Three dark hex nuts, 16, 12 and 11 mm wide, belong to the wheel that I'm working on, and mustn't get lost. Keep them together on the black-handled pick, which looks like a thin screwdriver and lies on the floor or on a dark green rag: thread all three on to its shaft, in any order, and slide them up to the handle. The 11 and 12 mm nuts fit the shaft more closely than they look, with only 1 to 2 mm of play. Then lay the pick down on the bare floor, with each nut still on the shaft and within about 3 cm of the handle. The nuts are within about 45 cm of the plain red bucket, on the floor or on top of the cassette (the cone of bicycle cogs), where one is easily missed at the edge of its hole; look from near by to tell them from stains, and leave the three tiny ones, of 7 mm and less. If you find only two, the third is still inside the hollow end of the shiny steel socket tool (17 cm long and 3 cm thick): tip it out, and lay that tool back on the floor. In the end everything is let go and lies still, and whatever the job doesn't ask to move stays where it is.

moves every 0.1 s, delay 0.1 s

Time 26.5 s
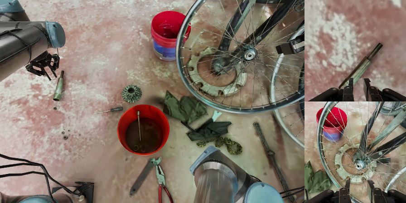C565 R591590333498588547591483536034 L389673361501598480578512562023

R446529517493479496500
R427538519491473494500
R414544518490469492500
R408545513490469491500
R413542508492471491500
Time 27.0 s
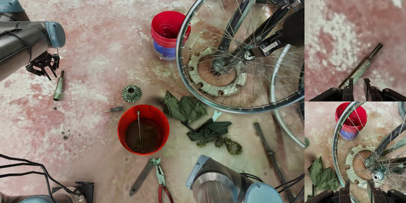C565 R575599338493592540580482557034 L389673361501598480577512562023

R430533504494477493500
R452523501496485495500
R471514500498491497500
R485508500499495498500
R493504500
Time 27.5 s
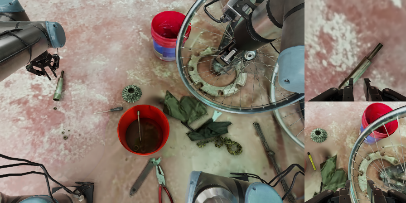C565 R556608339491594532565481574034 L389673361501598480577512562023

R497502500
hold
hold
hold
hold
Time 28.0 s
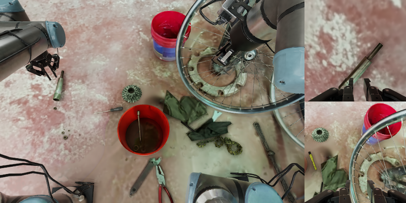C565 R554608340491594532563481575034 L389673361501598480578512562023

hold
R496503502499499500500
R484511509497494500500
R463525519495487499500
R437542528492479497500
R408561533490471495500
R380582530488465493500
R399569521491471494500
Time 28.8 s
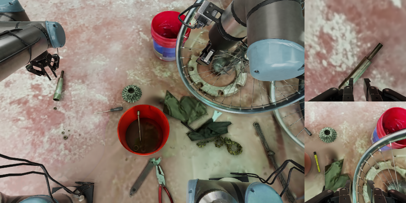C565 R541618345489596524550485585034 L389673361501598480578512562023

R382583510490468493500
R412562503493476494500
R394579491492472493500
R419561490495479494500
R401579477494474493500
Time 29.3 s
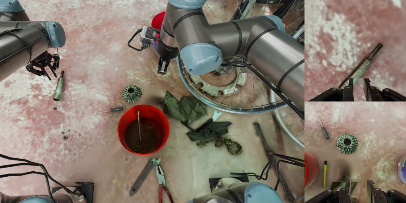C565 R509641349490599511521491597034 L389673361501598480577512562023

R391592463494471492500
R411576467495476493500
R410580457495476493500
R421574455495478493500
R436562460496482494500
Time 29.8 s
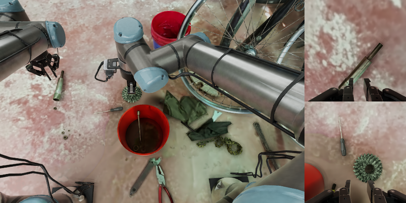C565 R481665339496600503494497600034 L389673361501598480577512562023

R455544470498487496500
R473527481499492498500
R485514490500496499500
R492506496
R496503499
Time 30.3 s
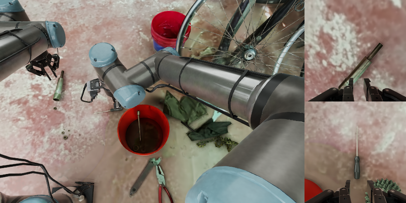C565 R468678331500600500481500598034 L389673361501598480577512562023

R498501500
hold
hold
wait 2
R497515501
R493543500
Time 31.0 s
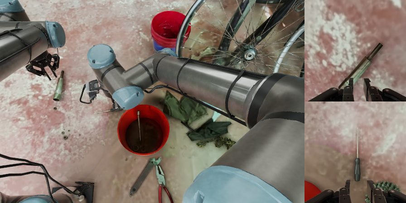C565 R467678331500600500481500598034 L389673361501598480577512562023

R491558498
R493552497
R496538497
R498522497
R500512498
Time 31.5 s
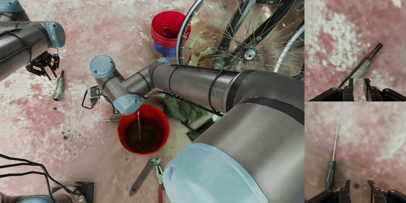C565 R465691331500600501481499598034 L389673361501598480577512562023

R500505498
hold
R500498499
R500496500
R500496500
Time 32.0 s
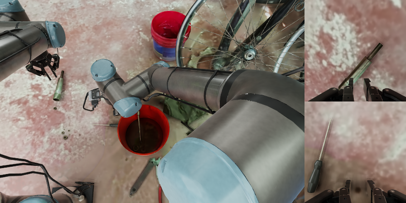C565 R465694330500600500481500598034 L389673361501598480577512562023

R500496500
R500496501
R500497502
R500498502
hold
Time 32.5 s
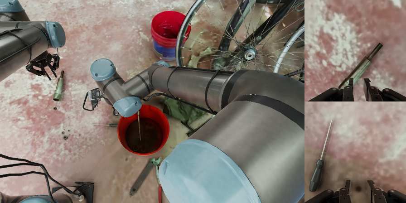C565 R465693330500600500481500598034 L389673361501598480577512562023

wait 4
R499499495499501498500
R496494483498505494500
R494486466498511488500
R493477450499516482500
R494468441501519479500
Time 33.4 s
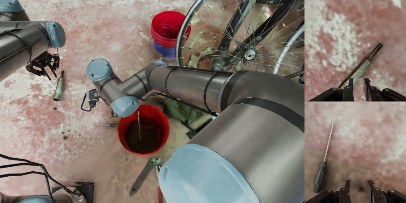C565 R464691327504600499485502599034 L389673361501598480577512562023

R496464440503518478500
R498468450504515482500
R500477465503510487500
R500485478502506492500
R500492488501503496500
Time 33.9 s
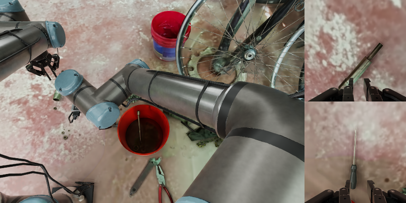C565 R463683312523597499502501600034 L389673361501598480577512562023

R500496494
R500498497
R500498498
hold
hold
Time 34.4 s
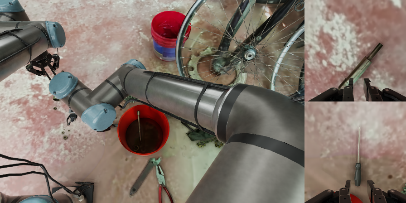C565 R463681310526597499504500600034 L389673361501598480577512562023

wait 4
R503513501
R510536502
R514548501
R514544501
R510532500
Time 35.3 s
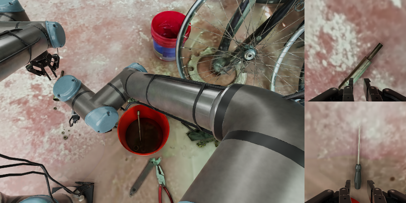C565 R464687310525597499504500600034 L389673361501598480577512562023

R507519500
R504511499
R503506499
R502504499
R502503500
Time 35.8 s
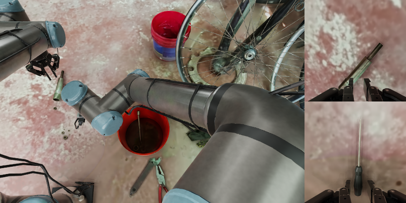C565 R466692310525597499504500600034 L389673361501598480577512562023

R501502500
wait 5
R499500500
R499501500
hold
R499502500
R499502500
R499502500
R499502500
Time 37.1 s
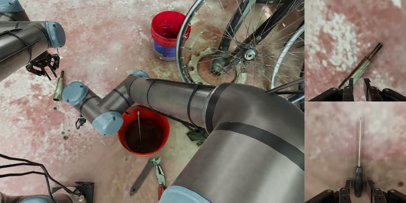C565 R466694310526597499504500600034 L389673361501598480577512562023

R500502500
R500502500
R500503500
R500503499
R500503499
R500502500
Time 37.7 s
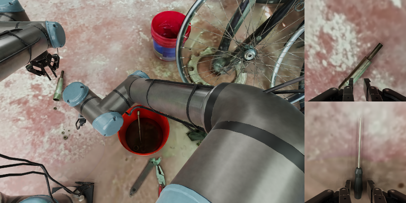C565 R466694310526597499504500600034 L389673361501598480577512562023

R500500500
hold
R500499500
R501498500
R501497499
R501496499
R500495500
R500494500
R499495501
R499496501
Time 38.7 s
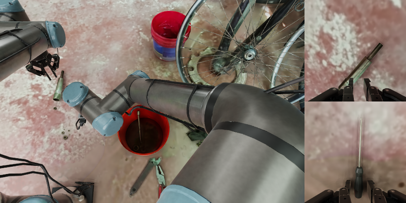C565 R466694310526597499504500600034 L389673361501598480577512562023

R500499500
R500500500
hold
hold
hold
hold
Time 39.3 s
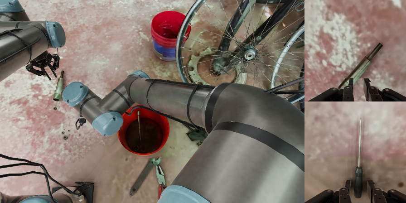C565 R466694310526597499504500600034 L389673361501598480577512562023

hold
R501500500500500500466
R500499500500500500466
R500499500500500500466
hold
R500499500500500500479
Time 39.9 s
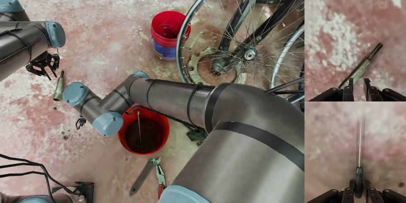C565 R466694310526597499504500600019 L389673361501598480577512562023

R500499500500500500482
R500500500500500500482
R500500500500500500482
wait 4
R496486501
R492472501
R486450502500500508490
R480433501500499516490
R477420501500498524490
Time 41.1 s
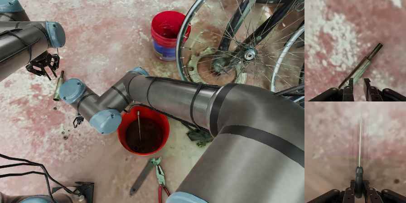C565 R465688310524597499504500600018 L389673361501598480577512562023

R475413502500498529490
R474410501500497531490
R480431501500498524490
R480430501500498524490
R479428501500498525490
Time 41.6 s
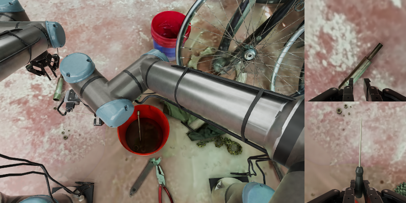C565 R457664310497600499501501600018 L389673361501598480577512562023

R477420501500498528490
R475413501500497531490
R474409500501497532490
R481430500501498525490
R487452500501499517490
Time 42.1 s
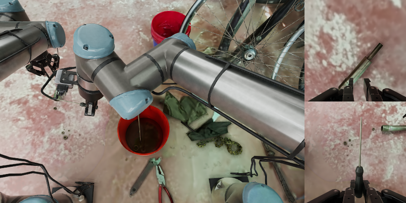C565 R450640311468595498499502600018 L389673361501598480577512562023

R493473500500499509490
R497487500500500504490
R499495500
R499497500
hold
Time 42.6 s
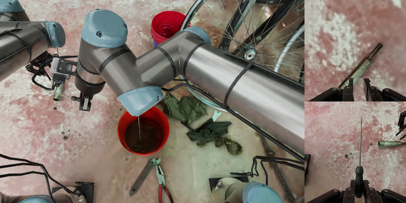C565 R448631310458591498498501600018 L389673361501598480577512562023

hold
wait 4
R505507505500499501490
R516523519498498503490
R533545537497497506490
R554567554495496510490
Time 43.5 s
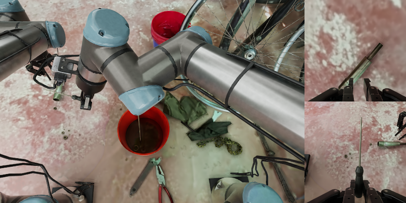C565 R448631311458591498498501600018 L389673361501598480577512562023

R574583565495496515490
R563568552496497513490
R573570551498498516490
R579567545500500519490
R583565541502501521490
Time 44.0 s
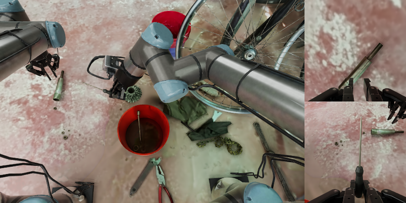C565 R467652329447584492493505600018 L389673361501598480577512562023

R579557534504502521490
R564543524505503517490
R543527515504502512490
R526516508503502507490
R513508503501501504490
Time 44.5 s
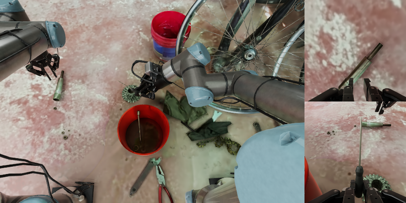C565 R488668339432573495494501600018 L389673361501598480577512562023

R506504501
R503502500
hold
hold
hold
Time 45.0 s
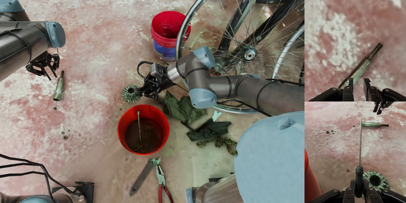C565 R490669339430571496495500600018 L389673361501598480577512562023

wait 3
L500500495
L500500481504500500500
L500501462507500500500
L500502445511500500500
L500504437512500500500
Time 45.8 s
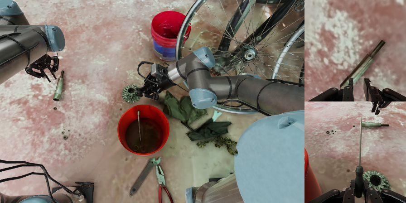C565 R491669339430571496495501600018 L389674357501598482577511562023

L499505443511500500500
L500504458508500500500
L500503474505500500500
L500501486
L500500493
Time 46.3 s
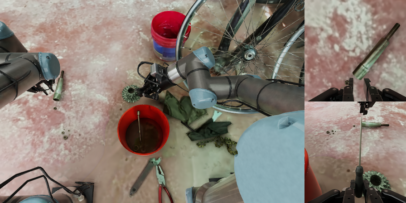C565 R490669339430571496495501600018 L389675342500600492578505563023

L500500497
hold
hold
hold
hold
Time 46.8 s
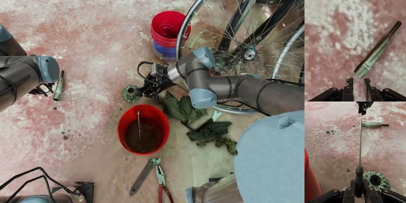C565 R490669339430571496495500600018 L389675341500600493578504563023

hold
L500508494501500500500
L499525481504500500500
L499541465507499500500
L499544461508499500500
L500535468506499501500
L500523478504500501500
L500512487
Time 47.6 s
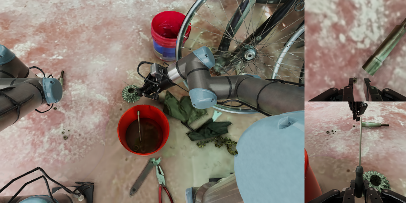C565 R490669339430571496495500600018 L389685333500600499577501564023

L500506494
L500503497
hold
hold
hold
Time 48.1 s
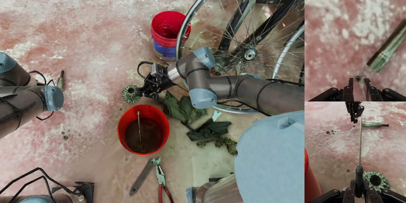C565 R490669339430571496495500600018 L389687331500600500577500564023

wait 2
L500505501
L500514501500498499500
L500520501
L500518500
L500513499
L500508499
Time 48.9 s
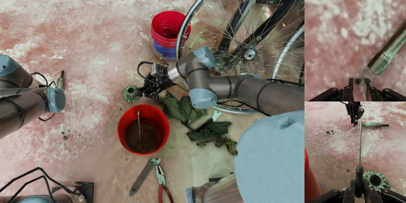C565 R490669339430571496495500600018 L389690331500600500577500564023

L500505499
L500503499
hold
hold
L500501500
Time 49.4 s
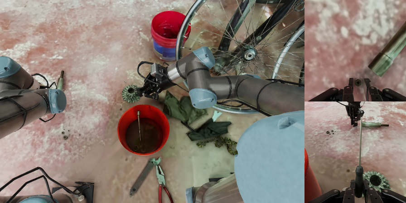C565 R490669339430571496495500600018 L389692331500600500576500565023

L500502500
L500502500
L500502500
hold
L500502500
hold
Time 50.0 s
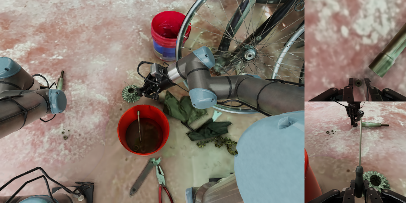C565 R490669339430571496495500600018 L389693331500600500576500565023

hold
L500501500
L500501500
L500502500
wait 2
L500502500
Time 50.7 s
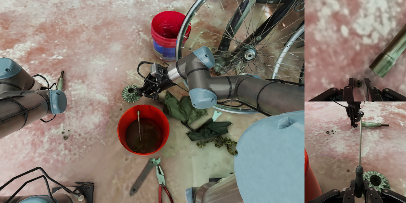C565 R490669339430571496495500600018 L389693331500600500576500565023

hold
L500502500
hold
L500500500
hold
